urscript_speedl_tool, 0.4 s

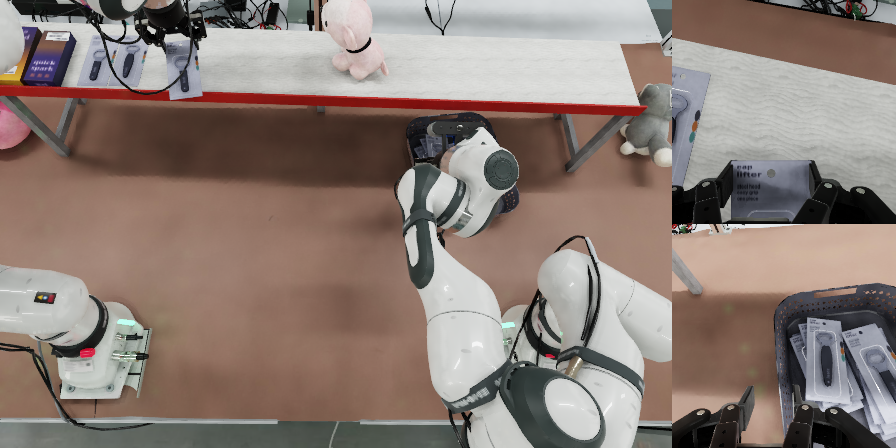R 257 913 565, -12 82 56, 99 9 8, 40. L -344 734 759, -6 98 20, 98 2 20, 68. Camera 1075, 2 92 40, 100 -2 0

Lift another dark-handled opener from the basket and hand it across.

speedl(in_tool([0.005, 0.097, 0.062, -0.02, -0.03, 0.16]), a=5) # right
rq_move(140) # right
speedl(in_tool([0.074, -0.060, 0.017, -0.03, 0.02, 0.18]), a=5) # left
rq_move(173) # left
